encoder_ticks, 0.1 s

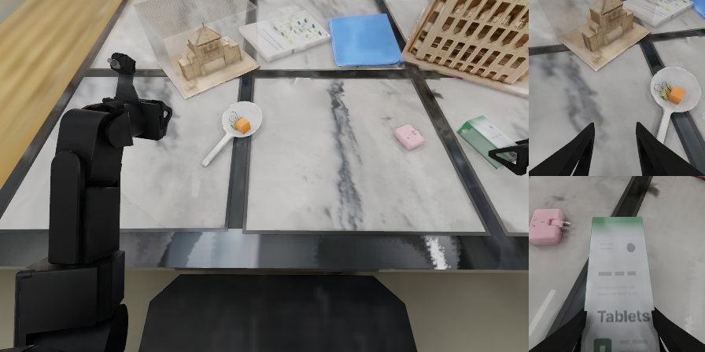R joints -13 57 10 -57 -48 44 26, 557 -535 59, 68 28 -68, 38 -92 -1, 48. L joints 10 -14 4 108 20 -8 -64, 591 255 152, 81 -14 -56, -17 -99 0, 41. Torso joints 269. Base. Camera 220 25 515, 50 1 -86, 1 -100 -1
1895,2696,2159,1403,1505,2553,2340,48,2167,1885,2098,3278,2275,1954,1322,41,269,0,0,2048

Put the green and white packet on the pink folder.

1963,2697,2103,1359,1461,2417,2376,42,2167,1885,2098,3278,2275,1954,1322,42,269,0,0,2048
